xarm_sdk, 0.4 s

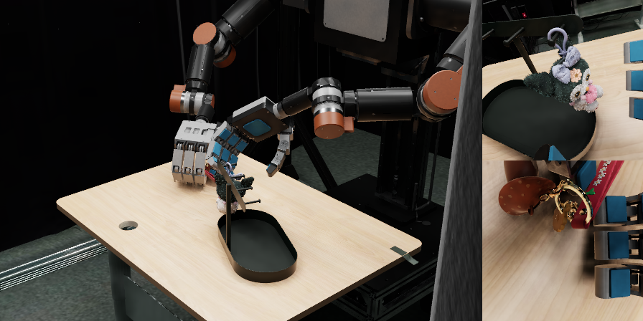R 474 -185 6, -1 0 -100, -99 -14 0, 10, tips -100 -72 131, -86 -90 120, -61 -106 116, -34 -120 111. L 501 49 135, 63 51 -59, 57 -82 -9, 86, tips -102 52 142, -126 157 144, -95 169 143, -64 180 139. Camera 1582 1262 917, -59 -69 -42, -76 65 0
right.set_servo_cartesian([473.7, -184.6, 6.4, 179.7, 0.2, -82.2])
right.set_gripper_position(59)
right.move_thumb(-100.2, -72.1, 131.1)
right.move_index(-85.5, -90.4, 120.4)
right.move_middle(-60.6, -106.4, 116.5)
right.move_ring(-34.5, -120.2, 110.9)
left.set_servo_cartesian([500.6, 48.6, 135.5, -171.0, -53.5, 27.5])
left.set_gripper_position(502)
left.move_thumb(-101.5, 52.3, 142.3)
left.move_index(-125.7, 157.1, 143.8)
left.move_middle(-94.8, 168.8, 142.6)
left.move_ring(-64.1, 179.8, 139.4)

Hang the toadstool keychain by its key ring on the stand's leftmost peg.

right.set_servo_cartesian([473.8, -184.6, 5.5, 179.7, 0.2, -82.3])
right.set_gripper_position(69)
right.move_index(-85.3, -90.1, 120.1)
left.set_servo_cartesian([489.5, 46.9, 135.9, -170.8, -53.2, 26.9])
left.set_gripper_position(525)
left.move_thumb(-101.4, 52.4, 142.3)
left.move_index(-125.2, 156.3, 143.8)
left.move_middle(-94.3, 168.0, 142.6)
